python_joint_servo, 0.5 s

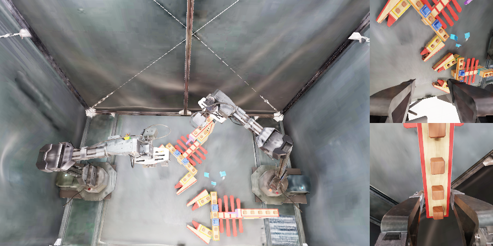R joints -39 18 -27 0 100 -83, 275 -126 250, -2 -4 -100, 72 69 -4, 31. L joints 4 -9 -5 0 85 -88, 17 104 325, 0 -33 -94, 2 -94 33, 46. Camera -220 17 1235, 43 -1 -90, 2 -100 2
right.servo_j([-0.675, 0.314, -0.474, -0.002, 1.753, -1.446])
right.gripper.move(0.031)
left.servo_j([0.073, -0.163, -0.093, -0.006, 1.484, -1.540])
left.gripper.move(0.046)

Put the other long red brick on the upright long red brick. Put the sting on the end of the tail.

right.servo_j([-0.673, 0.351, -0.493, 0.000, 1.770, -1.438])
right.gripper.move(0.000)
left.gripper.move(0.048)
